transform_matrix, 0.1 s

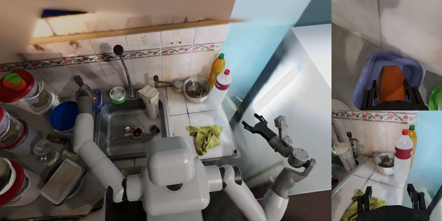R 262 -423 477, 89 40 -24, 41 -91 1, 72. L 667 503 248, 50 28 -82, 54 -84 3, 50. Camera -101 22 1325, 48 -3 -88, -11 -99 -2
right matrix: 0.220 0.409 0.886 0.262 0.104 -0.913 0.395 -0.423 0.970 0.005 -0.243 0.477; gripper: 0.072
left matrix: 0.681 0.537 0.498 0.667 0.457 -0.843 0.284 0.503 0.572 0.035 -0.819 0.248; gripper: 0.050

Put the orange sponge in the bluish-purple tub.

left matrix: 0.682 0.538 0.495 0.667 0.456 -0.843 0.287 0.504 0.572 0.030 -0.820 0.238; gripper: 0.011
